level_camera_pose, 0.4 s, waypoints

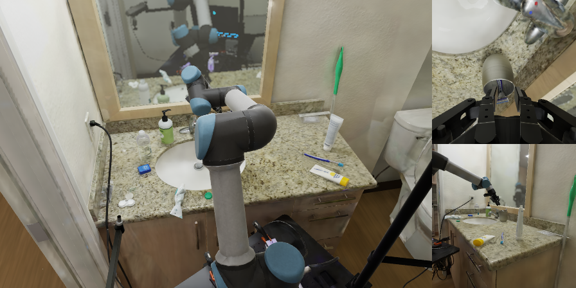R 3 820 1209, 36 84 40, -58 -13 80, 27. Camera 995, 0 65 76, 100 0 0
R501705552536584540442487580027

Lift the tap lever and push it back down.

R487704542502573568465437569027
